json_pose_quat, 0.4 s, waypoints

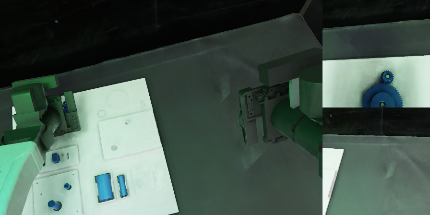R 340 -244 236, 76 1 -65, 1 -100 0, 73. L 552 170 29, 65 -7 -75, -12 -99 -2, 74. Camera 182 -7 757, 41 -11 -91, -31 -95 -2
{"right": {"position": [0.340, -0.244, 0.236], "rotation": [0.004, -0.909, -0.006, -0.416], "gripper": 0.073}, "left": {"position": [0.552, 0.170, 0.029], "rotation": [0.013, 0.934, -0.059, 0.351], "gripper": 0.074}}

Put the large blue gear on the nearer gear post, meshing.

{"right": {"rotation": [0.004, -0.910, -0.007, -0.415]}, "left": {"position": [0.491, 0.175, 0.116], "rotation": [0.017, 0.954, -0.068, 0.291]}}
